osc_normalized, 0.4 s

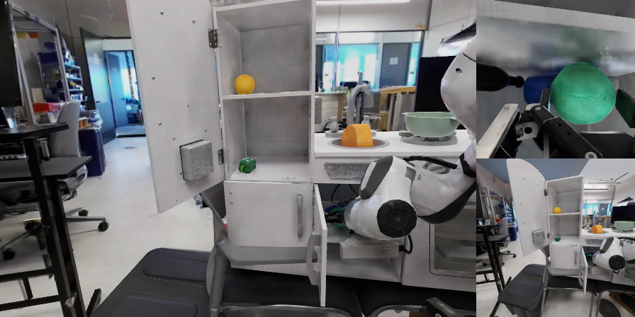R 792 -91 -229, 82 -34 -46, 37 93 -3, 71. Camera 183 434 173, 92 -30 -25, -33 -94 -6

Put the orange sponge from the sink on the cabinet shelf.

[-0.291, 0.123, 0.101, 0.023, 0.025, -0.010, -0.64]
